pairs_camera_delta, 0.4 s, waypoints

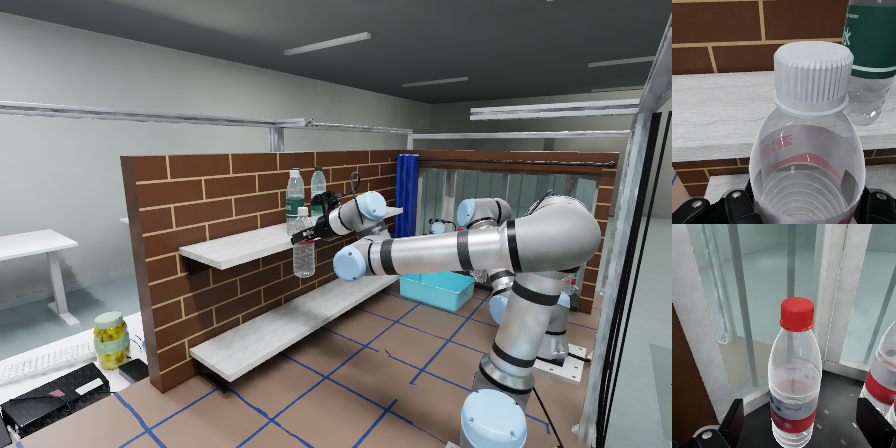R 591 96 2100, 22 22 95, 97 6 -24, 88. L -107 46 1085, -66 29 69, 68 -16 71, 64. Camera 774, 0 -97 -22

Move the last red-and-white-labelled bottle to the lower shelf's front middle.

L: position x=+133 y=+119 z=+64 rotation rx=+0.0 ry=+4.8 rz=+1.3 grip=-40
